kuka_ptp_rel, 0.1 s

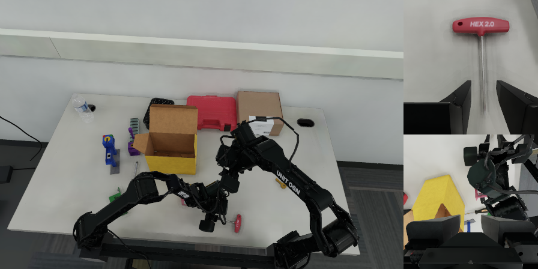R joints 34 85 66 -49 -20 -39, 244 -99 335, 10 49 -87, -98 22 1, 30. L joints -63 145 73 7 19 32, 165 -110 44, -9 -52 -85, -99 17 1, 24. Camera -138 -41 1136, 55 3 -84, 9 -100 2

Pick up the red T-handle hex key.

L: PTP_REL {A1 -0.32, A2 1.07, A3 0.92, A4 0.03, A5 -0.38, A6 -0.52}
L: GRIP(24.7)
